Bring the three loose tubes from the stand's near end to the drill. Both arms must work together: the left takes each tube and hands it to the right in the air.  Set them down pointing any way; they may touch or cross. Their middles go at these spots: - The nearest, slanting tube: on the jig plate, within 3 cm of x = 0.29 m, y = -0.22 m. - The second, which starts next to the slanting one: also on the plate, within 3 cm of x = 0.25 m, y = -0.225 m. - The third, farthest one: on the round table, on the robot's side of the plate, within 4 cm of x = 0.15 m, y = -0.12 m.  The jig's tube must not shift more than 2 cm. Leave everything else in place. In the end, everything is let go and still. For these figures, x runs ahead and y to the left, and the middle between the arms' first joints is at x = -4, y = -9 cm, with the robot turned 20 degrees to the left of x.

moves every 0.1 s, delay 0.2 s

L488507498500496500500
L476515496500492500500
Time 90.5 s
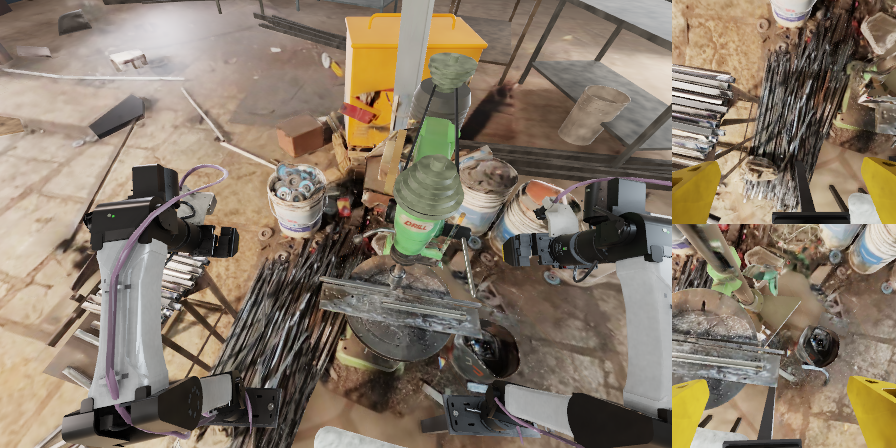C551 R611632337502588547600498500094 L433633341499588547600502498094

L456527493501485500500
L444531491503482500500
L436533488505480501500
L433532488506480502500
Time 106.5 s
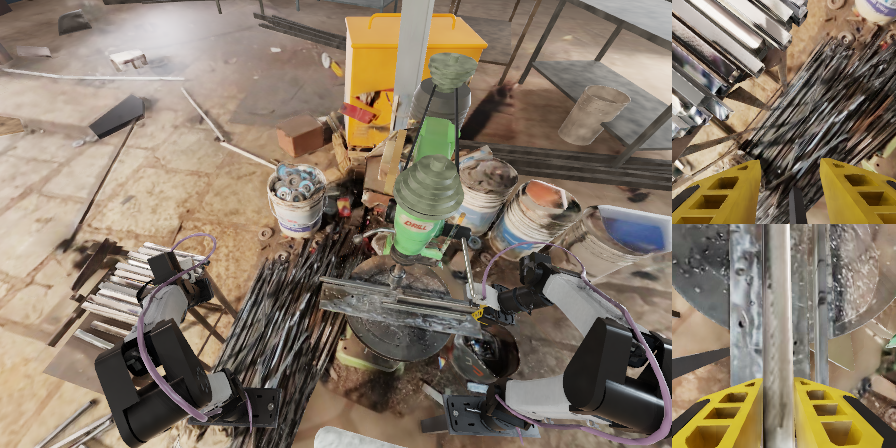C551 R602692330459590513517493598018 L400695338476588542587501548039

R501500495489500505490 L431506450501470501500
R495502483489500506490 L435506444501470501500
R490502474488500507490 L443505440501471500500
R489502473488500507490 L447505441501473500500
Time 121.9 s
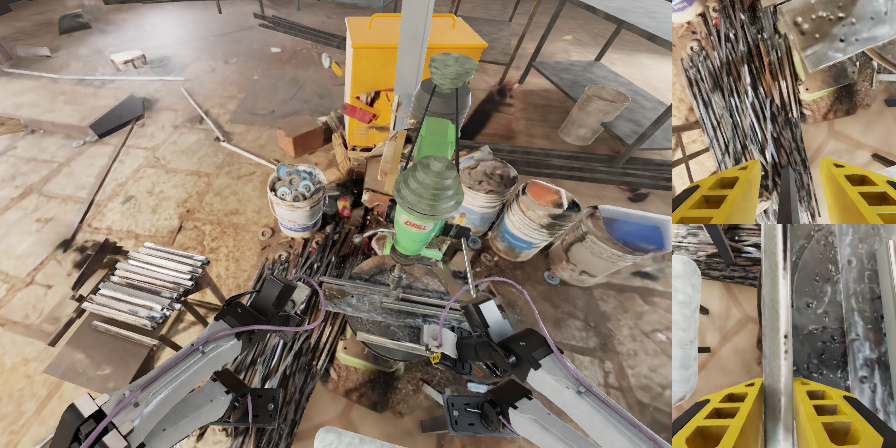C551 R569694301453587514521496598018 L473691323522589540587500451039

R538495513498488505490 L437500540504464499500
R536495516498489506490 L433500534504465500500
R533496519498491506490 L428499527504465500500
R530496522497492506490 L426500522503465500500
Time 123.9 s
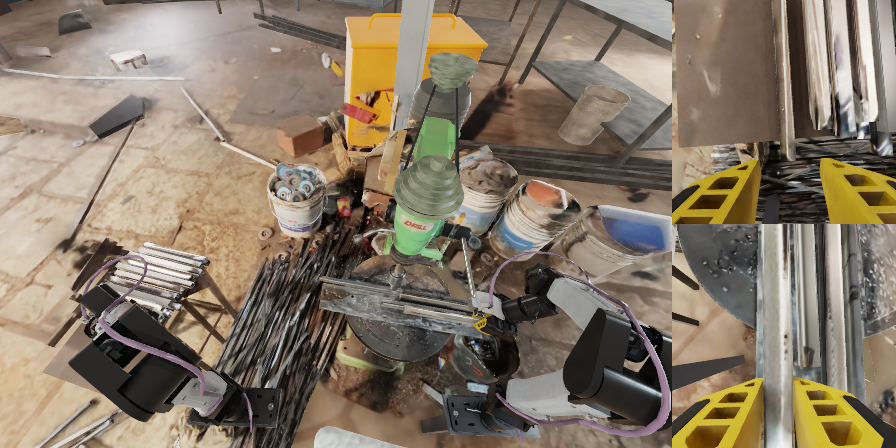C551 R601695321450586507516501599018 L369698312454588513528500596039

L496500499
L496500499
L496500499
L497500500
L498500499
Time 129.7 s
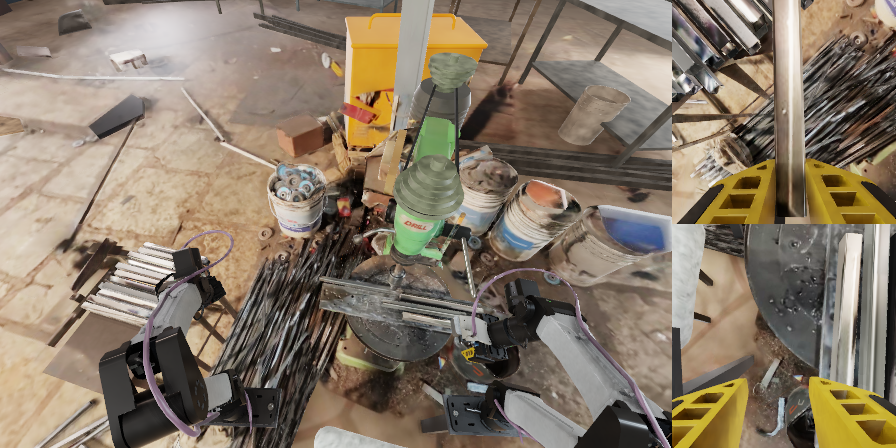C551 R586691306455589505507498600041 L410695338473590535581502559018

R440494474497505505500 L575487509506535500490
R441490478498508505500 L574487501506534500490
R441488481498510504500 L574488495506534499490
R440483483499510505500 L571488487506535499490
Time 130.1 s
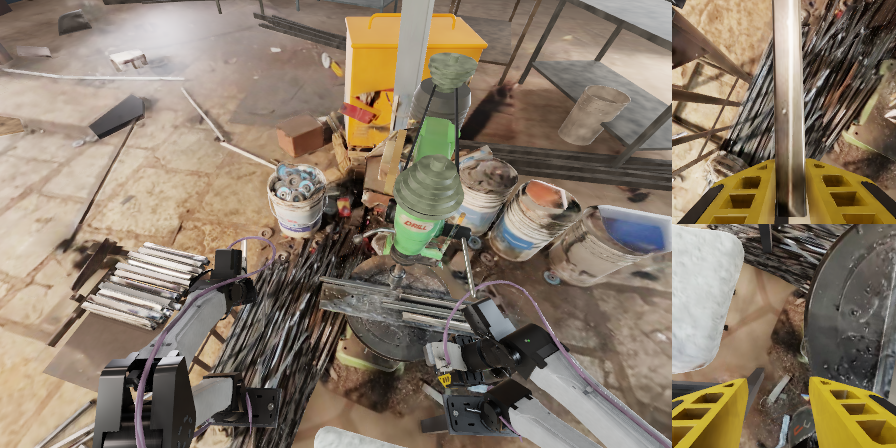C551 R565690290454589497493500600041 L439695340491590543598501518018

R437479485500510506500 L568488481506535498490
R439474492502510508500 L564489475506535497490
R441472495503509511500 L563489471505535497490
R457476501503508511500 L558489465505535496490
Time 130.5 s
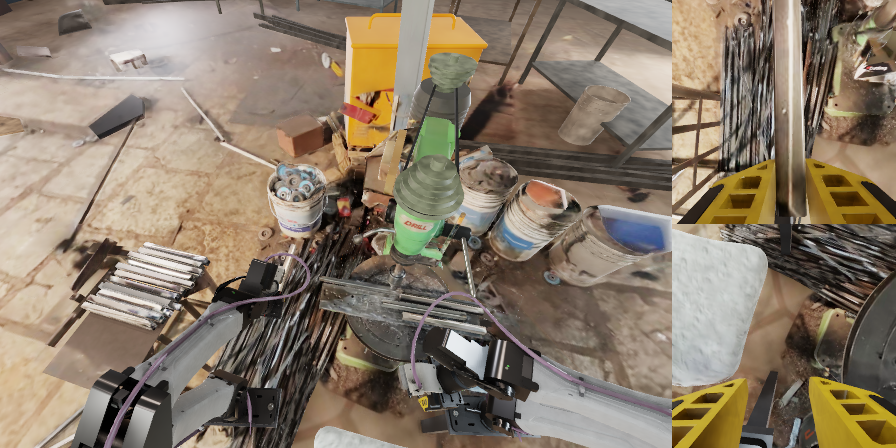C551 R551690279460591492490504599041 L462695333508590544598502478018

R470479504502506511500 L555489461504535496490
R479483506501504510500 L548490456504535496490
R482484505501502510500 L545491453504535495490
R482484504501501510500 L538494450503535495490
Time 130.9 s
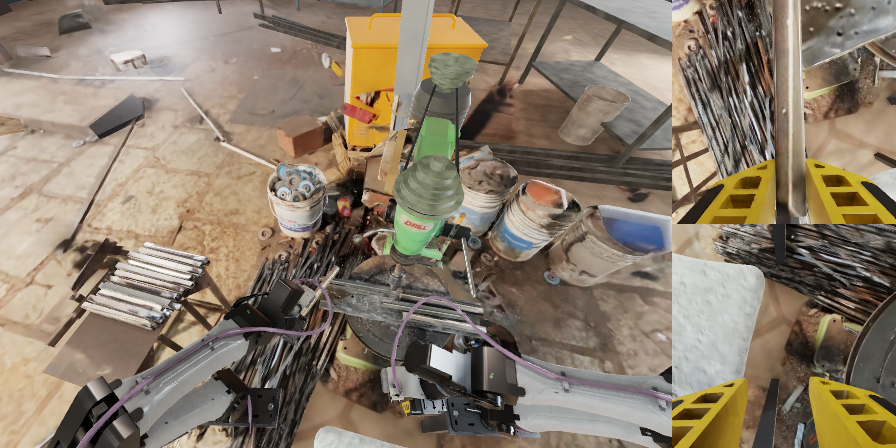C551 R543688278459591496495502600041 L477695321523590538584501446018

R482484504501500510500 L534495447502535495490
R484486503501500509500 L528495446502535495490
R488489502501499507500 L524494445501536494490
R494494500500499504500 L517492447501534494490
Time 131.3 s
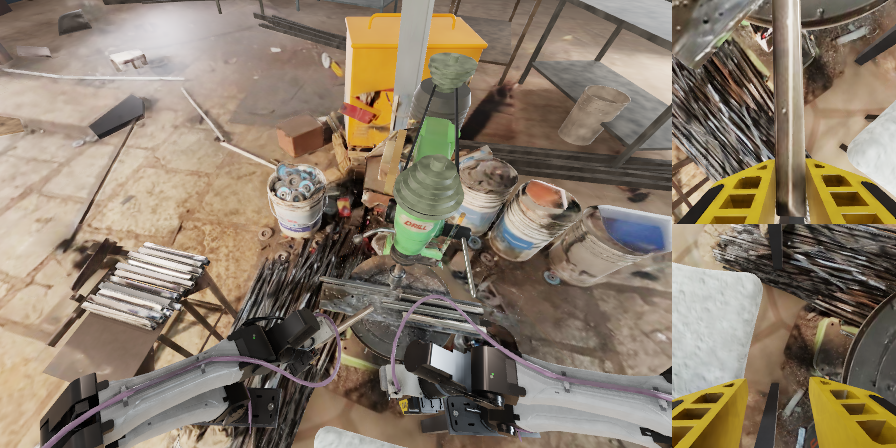C551 R540686279456590498497501600041 L489696301537590525553501415018

R497497499 L513491449500532494490
R494509498 L511490458500527494490
R489520498 L509491467500521494490
R485530498 L509491481500512495490
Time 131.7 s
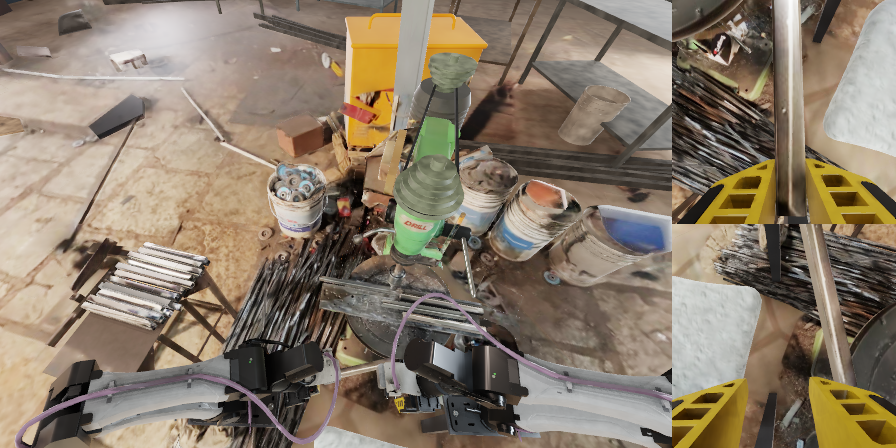C551 R538684279451587498497500600041 L492696284544589509518501402018

R487538497 L509491491500506494490
R493529497 L510490497500503494490
R497517499 L511489499500502493490
R500509499 L511489499500502493490
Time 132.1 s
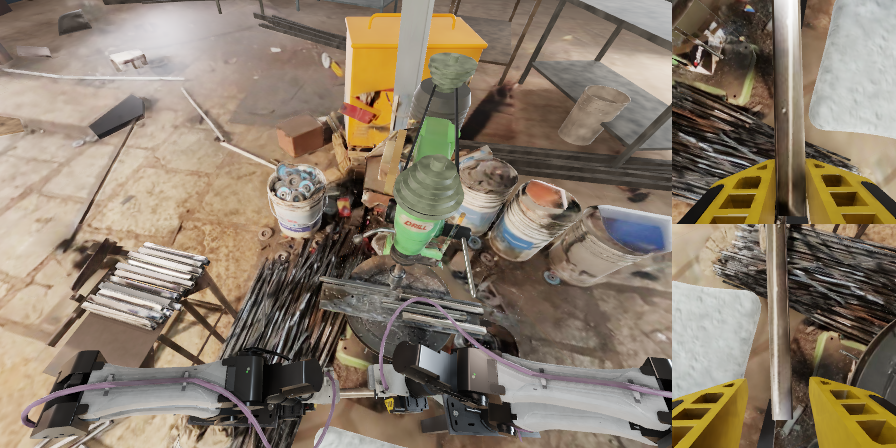C551 R533691279451587497496501600041 L491696278544590503505501400018

R503510499 L511489499500502493490
R506511498500500497500 L511490499499501494490
R508512498500500496500 L510491499499501495490
R508511498500500496500 L509492499500501495490
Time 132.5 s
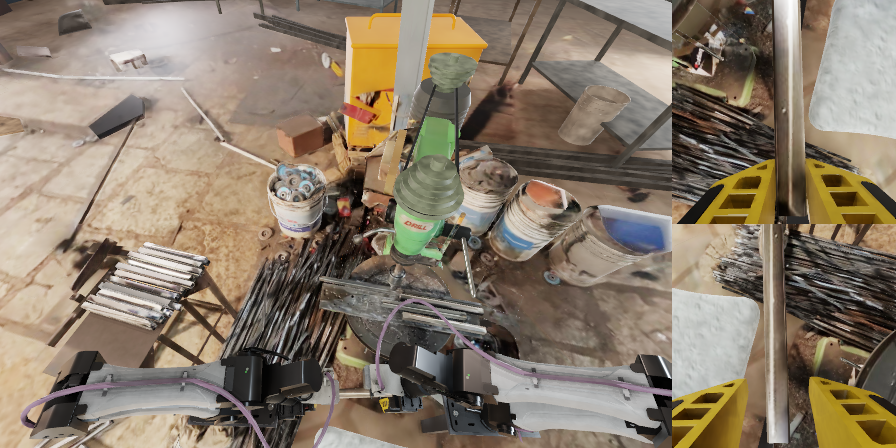C551 R531691280448586498497501600041 L492696277545589503504501400018

R506509499500500496500 L507493500500501496490
R503505500 L506494501
R502502500 L504495501
L503496501
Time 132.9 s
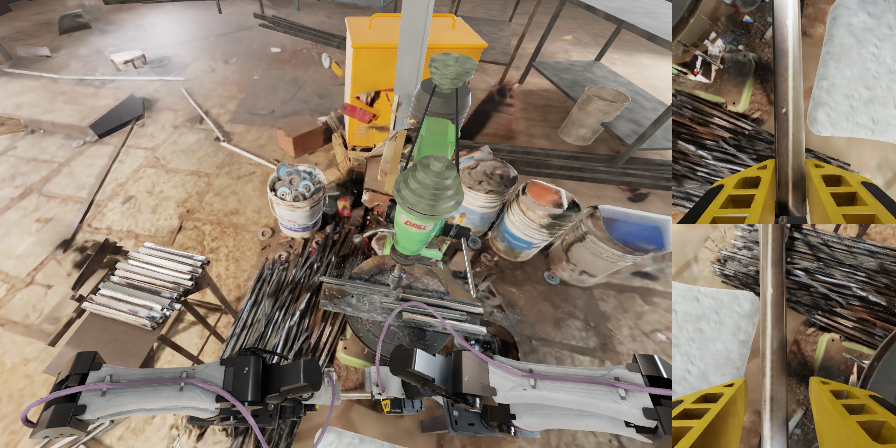C551 R532693279451587497496501600041 L493695277548588502503500400018

L502497501
L501498501
hold
hold
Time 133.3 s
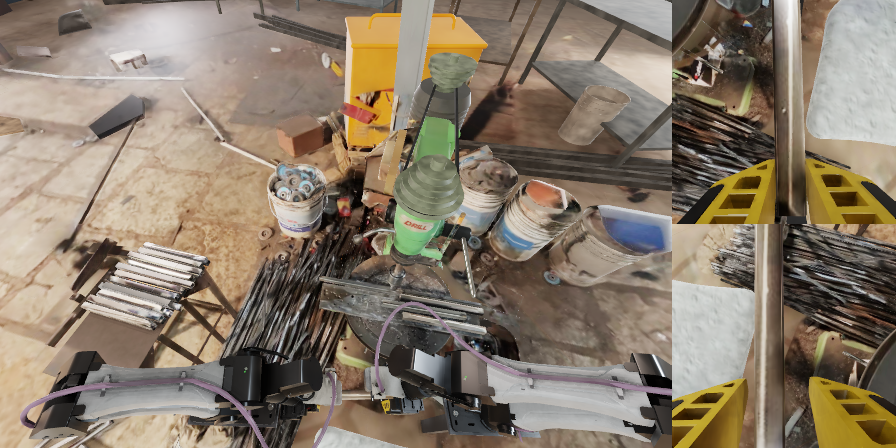C551 R532694279452587498497501600041 L494694277549587501503500400018

hold
hold
hold
hold
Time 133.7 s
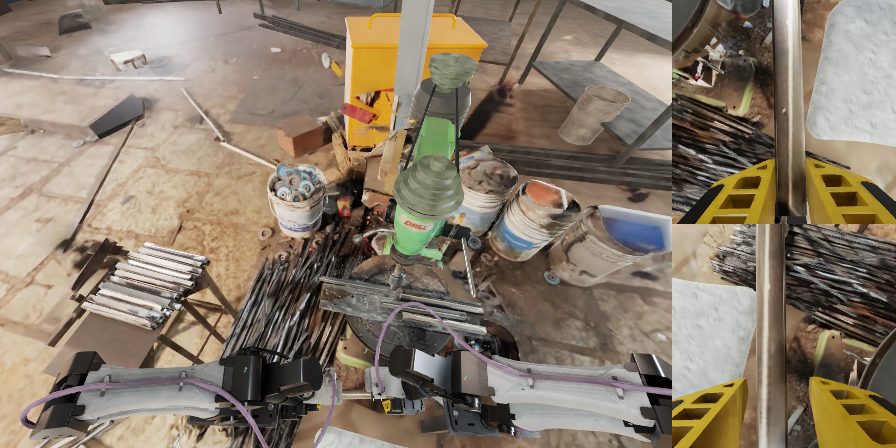C551 R533694279452588497497501600041 L494694277549587501503500400018

R499496499
R499494497
R499494498
R498494499
R497495501501501502460
R496495501501501502460
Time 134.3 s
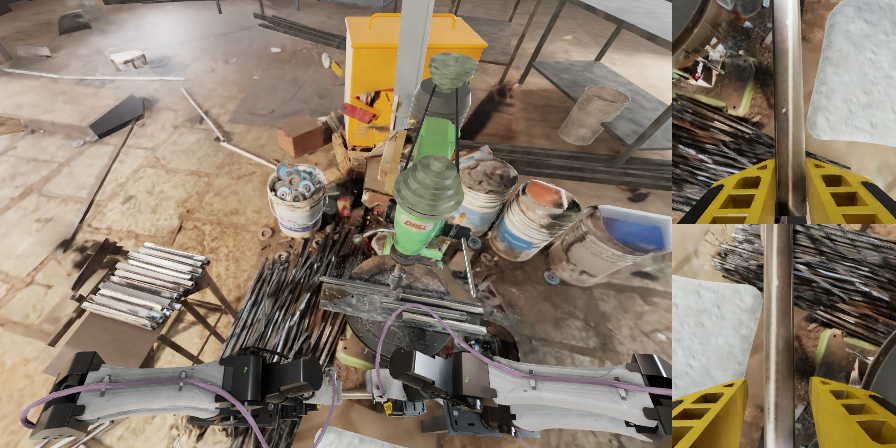C551 R533694278453588497496501600041 L494694277549587502503500400018

R496495501501501502481
R496495501501500502483
R496495501500500502483
R496495502500500502483
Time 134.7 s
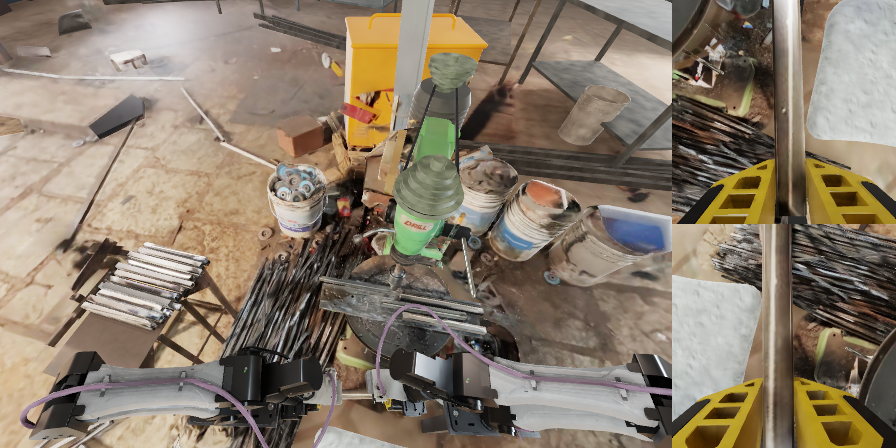C551 R534694278453588498497501600018 L494694277549587501502500400018

R496495502
R496495501
R496496501
R496496501
R496496501
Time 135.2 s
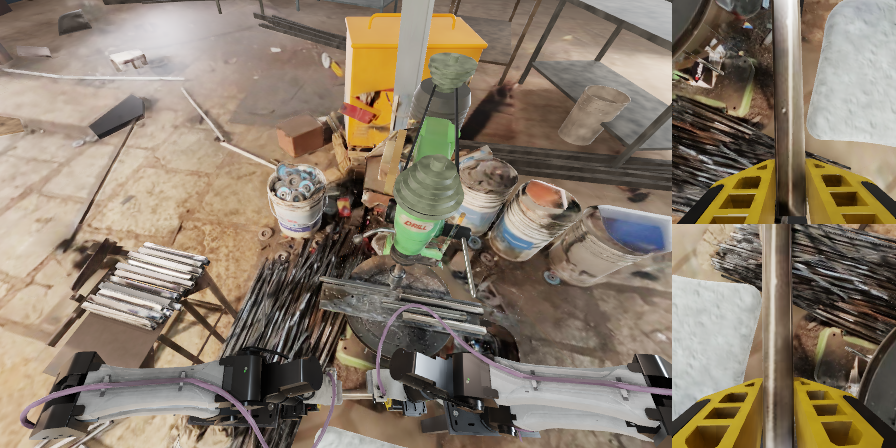C551 R534694278453588498497501600018 L494694277549587501502500400018

R496496501
R496497500 L499502500
R496497500 L499502500
R496497500 L499502500
R496497500 L499502500
R496497500 L499502500
R496497500
R496497500
R496497500
R496497500
R496497500 L499501500500499501523
R496497500 L499501500500499501523
R497498500 L499501500500500500519
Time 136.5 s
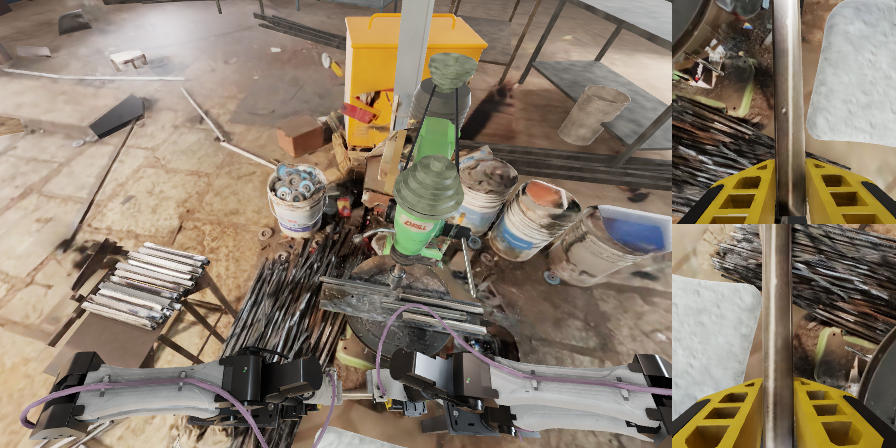C551 R534694278454589498497501600018 L495693277550587501503500400019

R503503500
R509509499500500495490 L498501499
R510510499500500495490 L498502499
R510510499500500495490 L492493499
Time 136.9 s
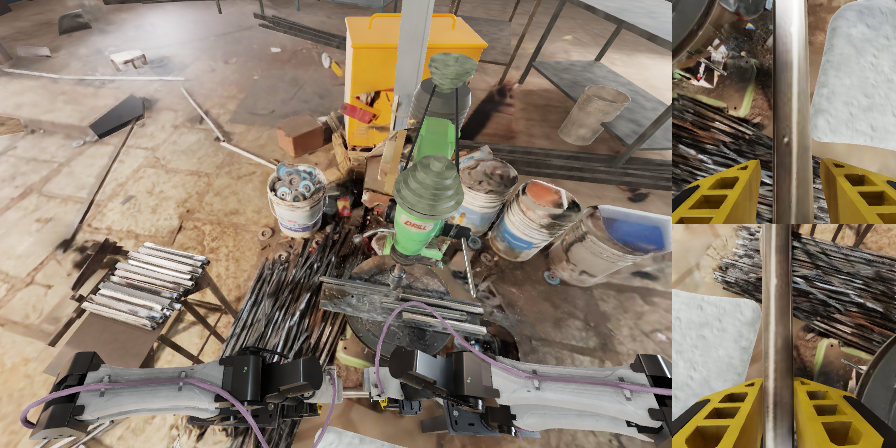C551 R530690278448585498496500600018 L495693277550587502504500400039

R510509499500501495490 L487484499
R509509499500500495490 L480471498
R508508500500501496490 L477462498
R515508510500503497490 L474467497499501504500
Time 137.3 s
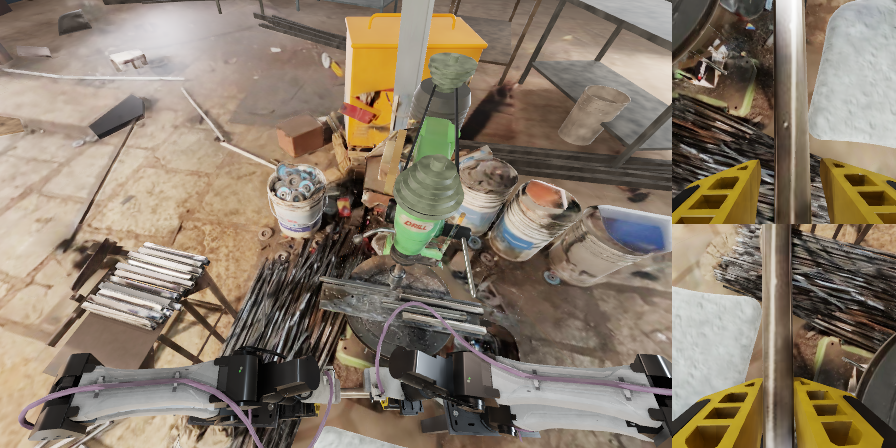C551 R531691278449586498496501600018 L493691277551586503504501400039

R522508519500504498490 L473476496498501506500
R530506530500506499490 L477492496498501508500
R533503533500505501490 L483500496498501507500
R534503533500503501490 L489503496498502505500
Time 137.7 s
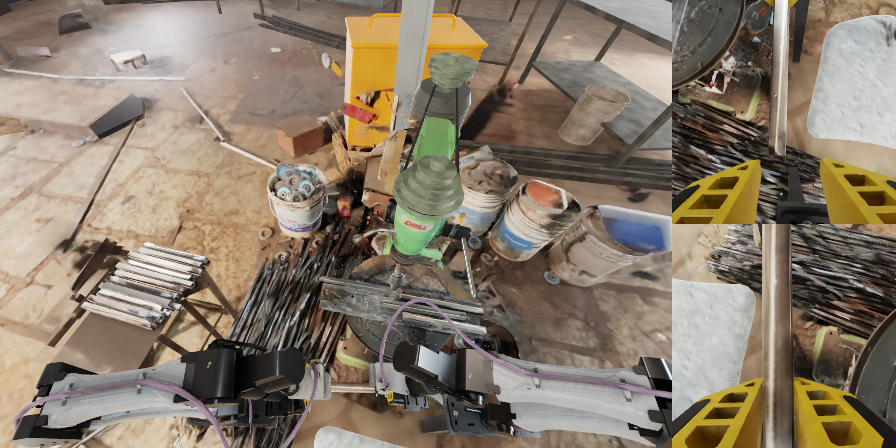C551 R536694282453588500502501600018 L489678278554584504505502400039

R535505531499501501490 L493501497499502503500
R535506529499500501490 L495500497
R534506527498499501490 L496499498
R532509524498498502490 L497498498
